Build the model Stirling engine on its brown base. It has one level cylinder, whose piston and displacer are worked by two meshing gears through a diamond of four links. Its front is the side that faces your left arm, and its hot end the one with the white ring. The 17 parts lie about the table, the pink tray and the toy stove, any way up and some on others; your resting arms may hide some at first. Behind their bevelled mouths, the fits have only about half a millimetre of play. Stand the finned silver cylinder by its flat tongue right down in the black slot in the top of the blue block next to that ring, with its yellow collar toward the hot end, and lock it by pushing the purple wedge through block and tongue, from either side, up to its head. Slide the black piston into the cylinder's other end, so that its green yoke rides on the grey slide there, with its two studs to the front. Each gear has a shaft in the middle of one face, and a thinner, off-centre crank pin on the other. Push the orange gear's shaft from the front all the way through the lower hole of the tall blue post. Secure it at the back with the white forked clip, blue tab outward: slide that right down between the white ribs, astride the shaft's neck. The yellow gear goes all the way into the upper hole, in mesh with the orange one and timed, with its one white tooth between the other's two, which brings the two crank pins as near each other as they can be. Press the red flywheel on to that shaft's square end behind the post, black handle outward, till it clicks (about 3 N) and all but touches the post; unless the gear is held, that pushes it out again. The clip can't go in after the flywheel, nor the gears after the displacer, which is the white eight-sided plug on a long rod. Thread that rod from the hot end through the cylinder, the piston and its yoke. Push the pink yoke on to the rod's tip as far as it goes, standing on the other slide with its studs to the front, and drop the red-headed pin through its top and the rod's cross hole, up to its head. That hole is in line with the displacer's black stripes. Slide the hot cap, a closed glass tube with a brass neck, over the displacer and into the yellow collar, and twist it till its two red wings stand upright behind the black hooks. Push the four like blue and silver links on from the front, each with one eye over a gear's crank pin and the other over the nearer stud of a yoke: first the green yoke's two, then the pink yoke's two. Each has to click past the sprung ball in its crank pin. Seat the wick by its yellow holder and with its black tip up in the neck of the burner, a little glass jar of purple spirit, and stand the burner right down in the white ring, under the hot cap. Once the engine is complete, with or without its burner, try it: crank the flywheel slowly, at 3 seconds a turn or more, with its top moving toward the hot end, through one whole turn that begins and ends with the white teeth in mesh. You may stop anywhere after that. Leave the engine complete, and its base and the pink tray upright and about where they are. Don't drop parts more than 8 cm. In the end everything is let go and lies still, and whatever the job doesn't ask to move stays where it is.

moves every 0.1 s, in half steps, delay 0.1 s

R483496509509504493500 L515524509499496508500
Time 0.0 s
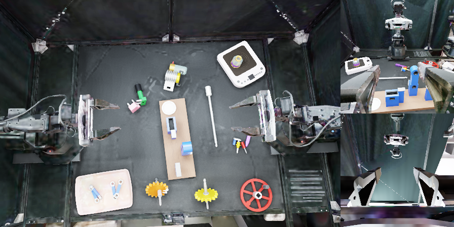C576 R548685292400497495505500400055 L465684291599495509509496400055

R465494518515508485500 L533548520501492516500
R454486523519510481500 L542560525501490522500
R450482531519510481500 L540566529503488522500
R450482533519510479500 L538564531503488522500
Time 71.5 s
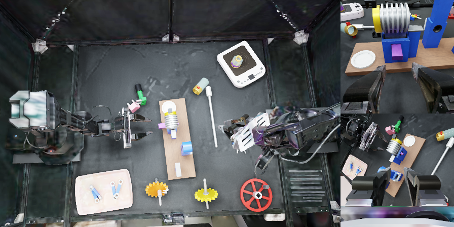C576 R543693287437573524571542557021 L485745296596525510511499401037

R492514536494520494534 L476448476501508488517
R487516549495526492521 L468432470499510484510
R490510535496520494500 L478452472499510490500
R494510538496520494500 L493450488499508488500
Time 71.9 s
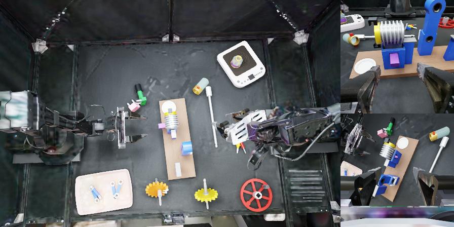C576 R541696293443577529578540548054 L481736294598517508509499400053

R493512544494524494500 L504442502497508488500
R492516554494528494500 L509434513497506486500
R494516554494530494500 L524448536499500490500
R497516552492528493500 L543462551500498494500
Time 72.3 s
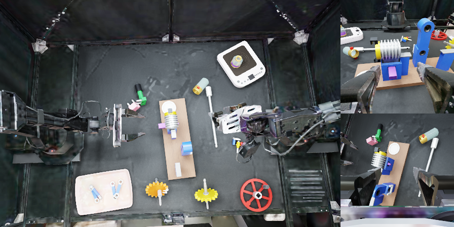C576 R540700301451580535586537535055 L481726295599510504505497400053

R499516552492528493500 L552470564502496496500
R498508538494520498500 L541480547
R500508536496520498500 L539488549502496500500
R501512540494524496500 L544492557502494502500
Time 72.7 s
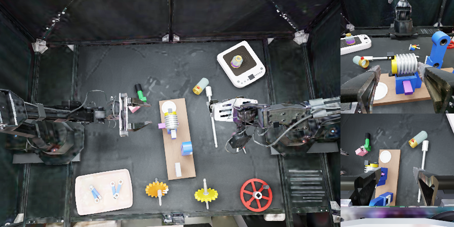C576 R540703309460583538592534521054 L487721304600507507507497400053

R503514550494528494500 L549492571502492502500
R503508540496520496500 L539494553500494502500
R503508538494520498500 L538496555502494502500
R507510543492524497500 L542500561502494504500
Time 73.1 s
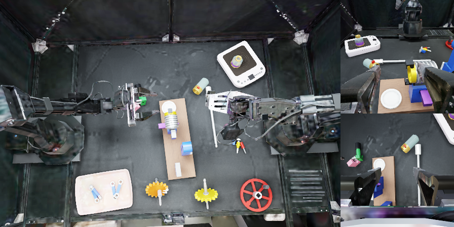C576 R540707316469586541595530508055 L493720314599509511511498401053

R509514551492528495500 L545500577502492504500
R505508538496520498500 L536498559502494502500
R508508537496520498500 L534500556502494502500
R511512541494522498500 L540504565502494502500
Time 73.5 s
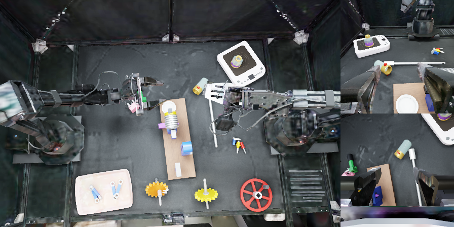C576 R541710324478588542596527494054 L498721324598511515515500401053

R513514549492528497500 L545506577502492504500
R512508537494520498500 L534502558502494502500
R512508535496520498500 L536504557502494502500
R513512539494522498500 L542508561502494502500
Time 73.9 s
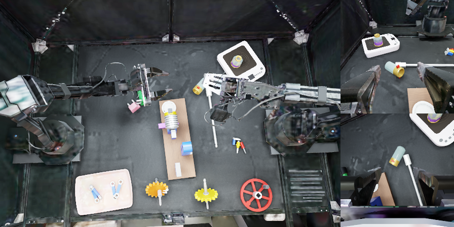C576 R543714331487590541595523480055 L503722335597513519519501402053

R517514549494528498500 L547512575502492502500
R514508537494522500500 L536506557
R516508535494520500500 L541510553500496500500
R520512537494522498500 L551514553502496500500
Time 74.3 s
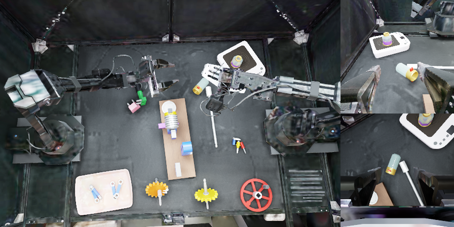C576 R546718338495592539592519467054 L509725345596515523523502403053

R523514548494528498500 L556522562502494502500
R518508535496522500500 L543512547
R520508535494520500500 L550514537
R522512537494522500500 L562520534
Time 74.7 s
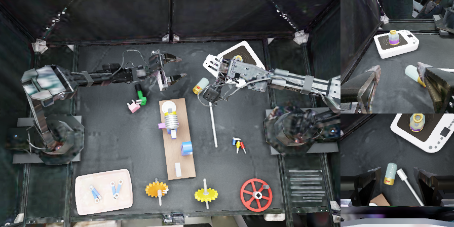C576 R549721345503593536587515454054 L516730353595516525525503403053

R529516546494528498500 L572530533500498498500
R522510534496520500500 L557518520
R526514536494524500500 L536500502
R533522542492530499500 L522488495
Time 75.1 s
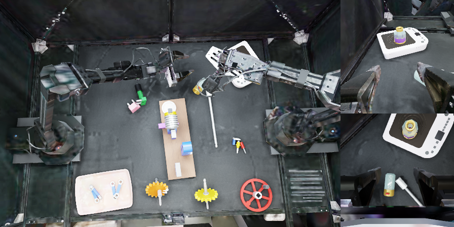C576 R554725352510594532581511442055 L524736359595517527527502404053

R533518542492528499500 L516486493
R537520545492530499500 L516486493
R537522543492530499500 L514486493
R539522541494528498500 L516486493
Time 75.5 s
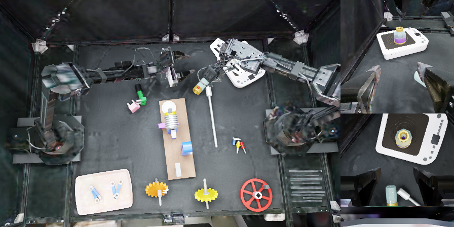C576 R560731359517596524569506428055 L525736359595517527527502404053

R532518532496522500500 L512488495
R525516522496516500500 L506494496
R519514517498514502500 L502498498
R517510515498512502500
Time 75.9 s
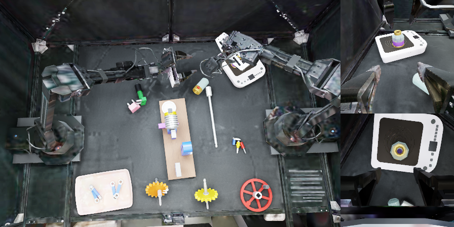C576 R566736365522596518560502420055 L526735358595516526526503403053

R513508511498510502500
R514506507498508502500
R512504507500506502500
R512504507500506502500
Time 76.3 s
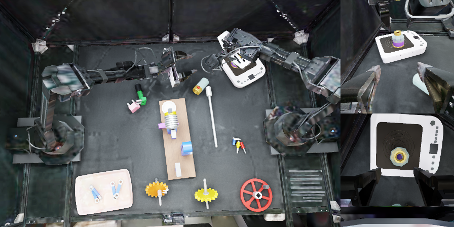C576 R568739367523596516555500417055 L526735358595516526526503404053

R514504505498506500500
R514502505498506500500
R510498501
R506496498
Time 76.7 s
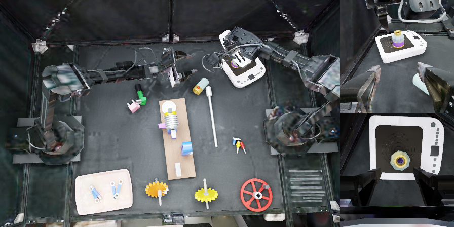C576 R569740368523596514553499415055 L526735358595516526526503404053

R504494498
R504494498
R502494498
R502494498
R502492498
R502492498
R502494498
hold
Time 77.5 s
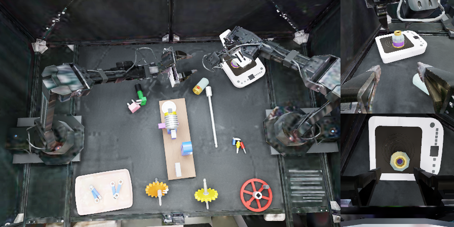C576 R570740368523596514552500415055 L526735358595516526526503404053

hold
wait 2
R506520502500502500500
R510534505
R508534505
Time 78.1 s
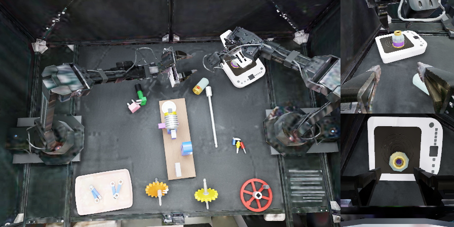C576 R570741368523596514552500415055 L526735358595516526526503404053

R508534505500502498500
R508532505500502498500
R506532504
R508530505498502498500
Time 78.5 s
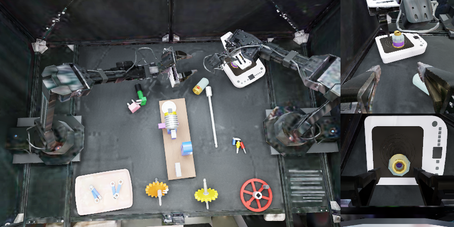C576 R571746369522596514551501414055 L526735358595516526526503404053

R508526505
R506524504
R506524502
R506524502
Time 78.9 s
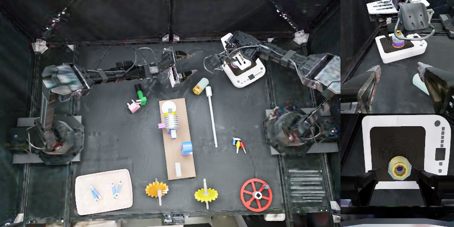C576 R572749369523596514550501413055 L526735358595516526526503404053

R504518502
R504512500
R502508500
R502508500
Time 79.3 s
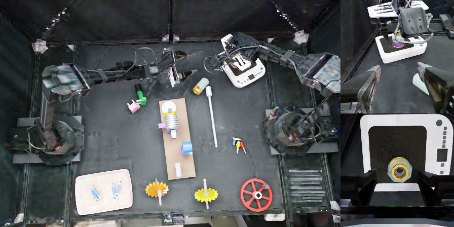C576 R573750370523596514550501413055 L526735358595516526526503403053

R502508500
R502508500
R502506500
R502504500
hold
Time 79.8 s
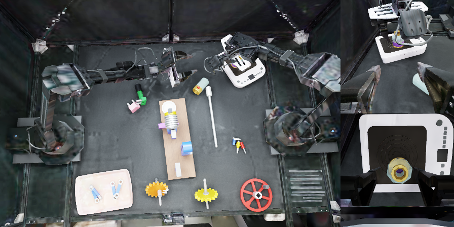C576 R573751370523596513550500413055 L526735358595516526526503403053

hold
hold
R500500500500500500460
R500500500500500500460
R500500500500500500460
